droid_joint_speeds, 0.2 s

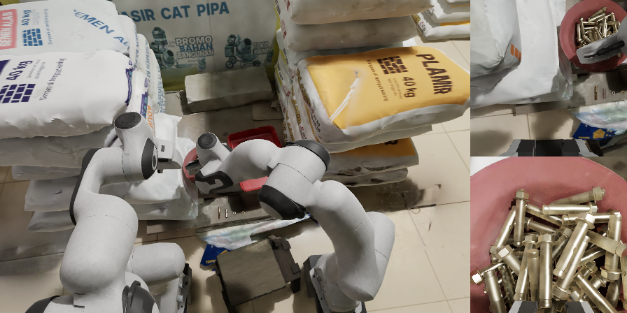R joints 57 39 -11 -110 6 156 69, 453 142 170, 15 5 -99, 34 -94 1, 18. L joints 6 -42 -8 -160 -6 118 51, 317 308 423, 0 0 -100, -5 -100 0, 17. Camera -152 43 1302, 50 -1 -87, -5 -100 -2

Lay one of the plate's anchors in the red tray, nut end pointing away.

[0.00, 0.00, 0.00, 0.00, 0.00, 0.00, 0.00, 0.76, 0.00, 0.00, 0.00, 0.00, 0.00, 0.00, 0.00, 0.77]
